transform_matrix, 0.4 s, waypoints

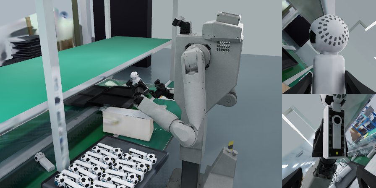R 328 -40 278, 46 79 41, 70 -4 -71, 72. L 407 34 338, 38 -88 30, -70 -5 71, 44. Camera -271 1679 903, 35 -87 -34, -93 -37 0
right matrix: 0.543 0.702 0.460 0.328 -0.613 -0.043 0.789 -0.040 0.574 -0.711 0.407 0.278; gripper: 0.072
left matrix: 0.610 -0.698 0.376 0.407 0.479 -0.054 -0.876 0.034 0.632 0.714 0.301 0.338; gripper: 0.044

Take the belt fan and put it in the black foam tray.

right matrix: 0.553 0.707 0.440 0.325 -0.615 -0.009 0.788 -0.037 0.562 -0.707 0.430 0.281; gripper: 0.071
left matrix: 0.615 -0.701 0.363 0.398 0.496 -0.014 -0.868 0.023 0.613 0.713 0.339 0.345; gripper: 0.000
